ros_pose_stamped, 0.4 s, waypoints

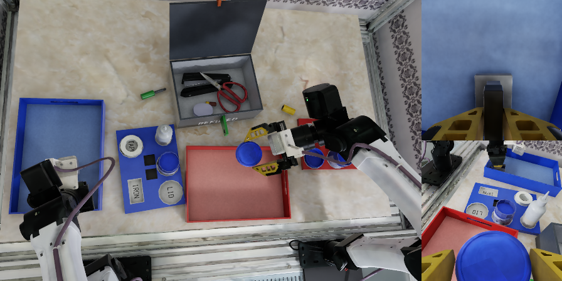R 263 -26 202, -19 87 -45, 95 27 12, 59. L 198 389 33, 23 4 -97, 15 -99 -1, 13. Camera 153 202 860, 20 -19 -96, -5 -98 19
right_pose: {position: {x: 0.2633, y: -0.0264, z: 0.2021}, orientation: {x: -0.486, y: -0.698, z: -0.358, w: 0.386}}
right_gripper: {position: 0.0588}
left_pose: {position: {x: 0.1979, y: 0.3886, z: 0.0332}, orientation: {x: -0.990, y: -0.077, z: -0.118, w: 0.012}}
left_gripper: {position: 0.0128}

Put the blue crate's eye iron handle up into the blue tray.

right_pose: {position: {x: 0.2638, y: -0.0260, z: 0.2019}, orientation: {x: -0.488, y: -0.696, z: -0.357, w: 0.388}}
right_gripper: {position: 0.0188}
left_pose: {position: {x: 0.1976, y: 0.3830, z: 0.0908}, orientation: {x: -0.990, y: -0.079, z: -0.116, w: 0.008}}
left_gripper: {position: 0.0000}
